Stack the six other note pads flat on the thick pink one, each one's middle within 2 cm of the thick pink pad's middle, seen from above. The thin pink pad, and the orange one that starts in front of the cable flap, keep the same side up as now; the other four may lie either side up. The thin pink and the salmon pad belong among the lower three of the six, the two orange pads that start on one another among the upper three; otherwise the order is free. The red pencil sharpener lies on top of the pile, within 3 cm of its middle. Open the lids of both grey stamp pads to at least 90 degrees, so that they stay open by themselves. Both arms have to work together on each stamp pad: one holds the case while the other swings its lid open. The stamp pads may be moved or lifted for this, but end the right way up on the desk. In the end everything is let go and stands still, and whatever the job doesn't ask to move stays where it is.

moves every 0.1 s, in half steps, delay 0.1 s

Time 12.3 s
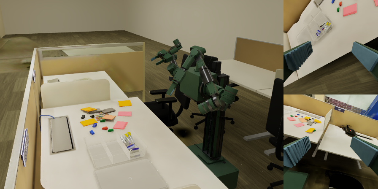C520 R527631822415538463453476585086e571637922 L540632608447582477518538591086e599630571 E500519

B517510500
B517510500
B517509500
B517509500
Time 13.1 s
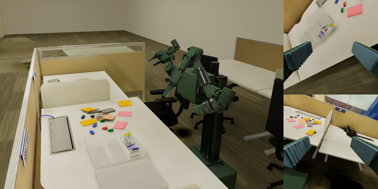C520 R521631814415538463453476585086e565637914 L534632601447582477518538591086e593630563 E500519

B517510500
B517509500
B517509500
B517509500
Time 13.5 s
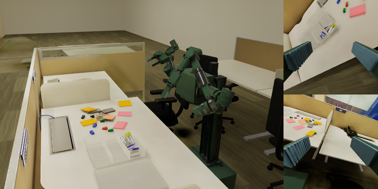C520 R518631811415538463453476585086e562637911 L531632597447582477518538591086e590630559 E500519

B517510500
B517510500
B517510500
B517510500
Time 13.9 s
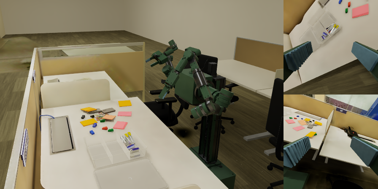C520 R515631807415538463453476585086e558637907 L528632593447582477518538591086e587630555 E500519

B517510500
B517510500
B517510500
B517510500
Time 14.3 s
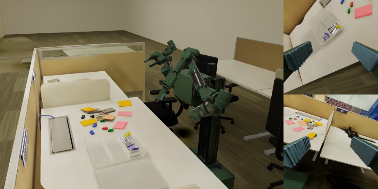C520 R512631803415538463453476585086e555637903 L525632589447582477518538591086e584630551 E500519

B517509500
B517509500
B517509500
B517510500
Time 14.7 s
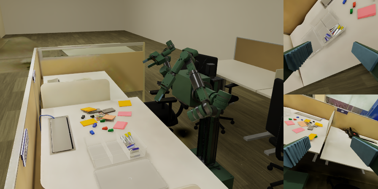C520 R508631799415538463453476585086e552637899 L521632585447582477518538591086e581630547 E500519

B517510500
B517510500
B517510500
B516510500
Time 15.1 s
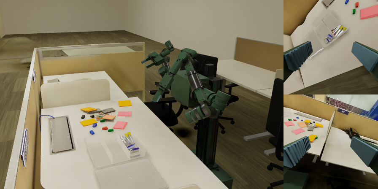C520 R505631795415538463453476585086e549637895 L518632581447582477518538591086e577630544 E500519

B516509500
B516509500
B517509500
B517510500
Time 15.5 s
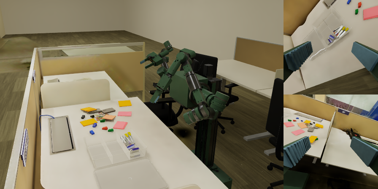C520 R502631791415538463453476585086e546637891 L515632577447582477518538591086e574630540 E500519

B517510500
B517510500
B517510500
B517510500
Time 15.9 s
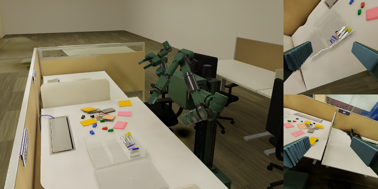C520 R499631787415538463453476585086e543637887 L512632573447582477518538591086e571630536 E500519

B517510500
B517509500
B517509500
B517509500
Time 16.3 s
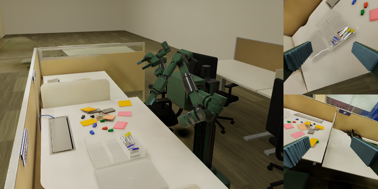C520 R496631783415538463453476585086e540637883 L509632569447582477518538591086e568630532 E500519

B517510500
B517510500
B517510500
B517510500
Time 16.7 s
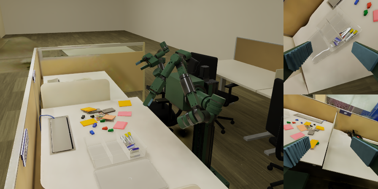C520 R493631779415538463453476585086e536637879 L506632566447582477518538591086e565630528 E500519

B517510500
B517510500
B517509500
B517509500
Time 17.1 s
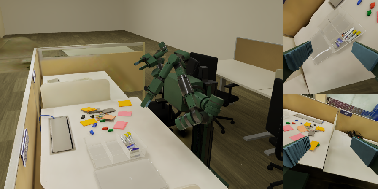C520 R490631775415538463453476585086e533637875 L503632562447582477518538591086e562630524 E500519

B516509500
B516510500
B516510500
B517510500
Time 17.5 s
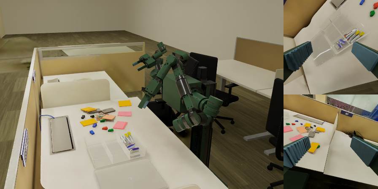C520 R486631772415538463453476585086e530637872 L499632558447582477518538591086e559630520 E500519

B517510500
B517509500
B517509500
B517509500
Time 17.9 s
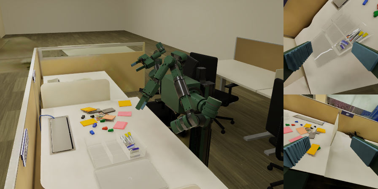C520 R483631768415538463453476585086e527637868 L496632554447582477518538591086e556630516 E500519

B517510500
B517510500
B517510500
B517510500
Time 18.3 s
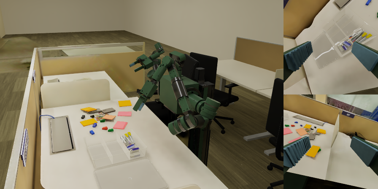C520 R480631764415538463453476585086e524637864 L493632550447582477518538591086e552630512 E500519

B517510500
B517510500
B517510500
B517509500
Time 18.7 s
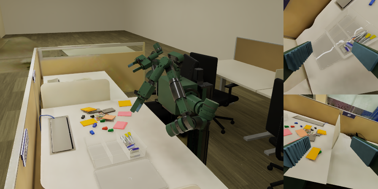C520 R477631760415538463453476585086e521637860 L490632546447582477518538591086e549630508 E500519

B517509500
B517509500
B517510500
B517510500
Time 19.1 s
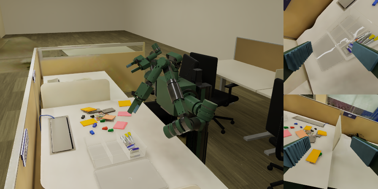C520 R474631756415538463453476585086e518637856 L487632542447582477518538591086e546630505 E500519

B517510500
B517510500
B516510500
B512507500
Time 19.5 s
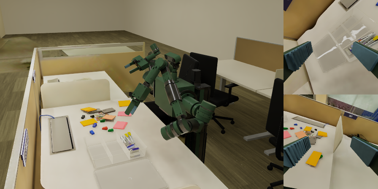C520 R471631752415538463453476585086e515637852 L484632538447582477518538591086e543630501 E500519

B508505500
hold
hold
hold
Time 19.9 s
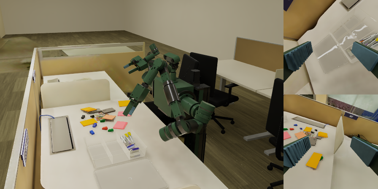C520 R469631750415538463453476585086e513637850 L482632536447582477518538591086e541630498 E498522

hold
E410635
E410635
E452594
E491529
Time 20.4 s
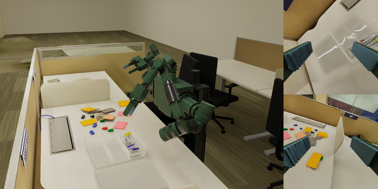C520 R469631750415538463453476585086e513637850 L482632536447582477518538591086e541630498 E484541

hold
hold
R497506488502498496500
R492512475506494494500
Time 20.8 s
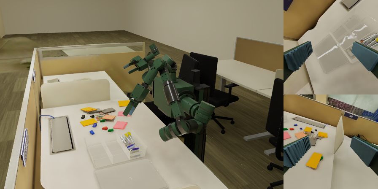C520 R469631749415539463452476585086e513635849 L482632536447582477518538591086e541630498 E482546

R482524447513488487500
R474534424520482479500
R469544409524480474500
R465548401526478472500
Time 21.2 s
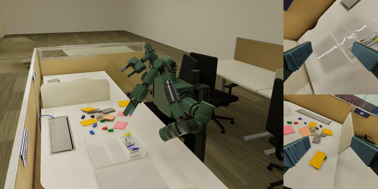C520 R465637737424552460441473576086e514621845 L482632536447582477518538591086e541630498 E482546

R463550399528476472500
R465550401528476470500
R465550401528476470500
R465550399528476470500
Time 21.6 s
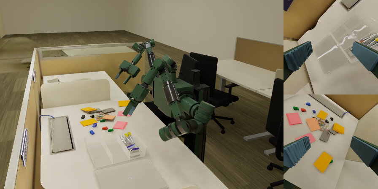C520 R457646716444573460424473559086e506591827 L482632536447582477518538591086e541630498 E482546

R467552399528478470500
R467552399528476470500
R467552399528476470500
R467550399526476472500
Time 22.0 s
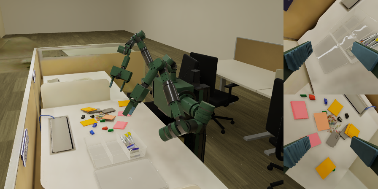C520 R450656694468589469410481539086e483575798 L482632536447582477518538591086e541630498 E482546

R469562402524478474500
R471574406524480474500
R479592428517486481500
R486604449509492489500
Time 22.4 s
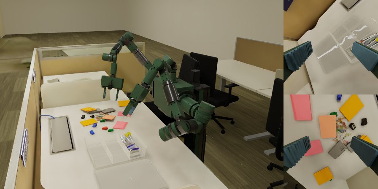C520 R443669674489597481403493522086e461576770 L482632536447582477518538591086e541630498 E482546

R492578473504496496500
R497550490
R498522496
R500506498
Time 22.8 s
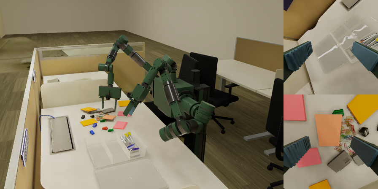C520 R441683669492598484402496519086e453581758 L482632536448582476518538591086e541630498 E482546

R500500500
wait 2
R499504492
R499508482498500498500
R499512480
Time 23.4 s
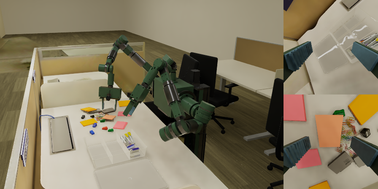C520 R442684668493598484402496519086e452582757 L482632536448582476518538591086e541630498 E482546

R499512480498500498500
R499522486
R499534492
R499544492
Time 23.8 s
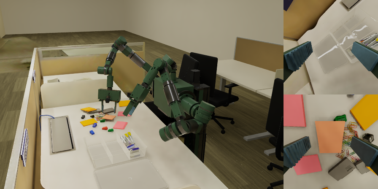C520 R441687664494598482402497519086e450584754 L482632536447582476518538591086e541630498 E482546

R499552492
R498540494
R500524496
R500510498
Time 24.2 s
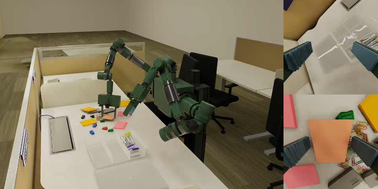C520 R441696663494598482402497519086e447587750 L482632536447582477518538591086e541630498 E482546

hold
hold
hold
R500500502500500500479
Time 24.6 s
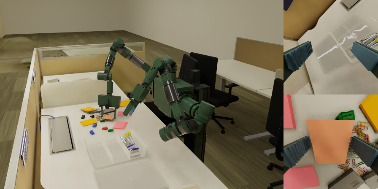C520 R441696662494598482402497519086e447587749 L482632536447582477518538591086e541630498 E482546

R500500502500500500479
R500500500500500500490
R500500500500500500490
R500500500500500500490
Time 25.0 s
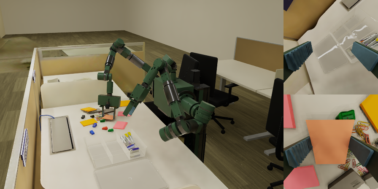C520 R441697662494598482402497519075e447587749 L482632536447582477518538591086e541630498 E482546

R500482500
R500466500
R522452476504500498490
R542440449508500497490
R568462421514500495490
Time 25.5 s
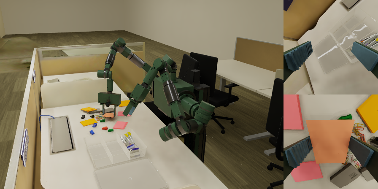C520 R443690660495599485402498519075e449585746 L482632536447582477518538591086e541630498 E482546

R583490406519502493490
R587510402519500493490
R585520406516500495490
R554542442510500497490
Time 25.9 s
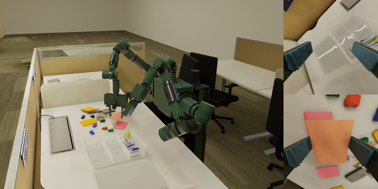C520 R459687641498600496402499521075e456585723 L482632536447582477518538591086e541630498 E482546

R526560476
R504546494
R502526498
R502512500
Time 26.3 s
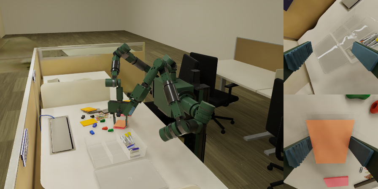C520 R465696635500600500402500520075e457590711 L482632536447582477518538591086e541630498 E482546

R500502500
hold
hold
R500500500502500500514
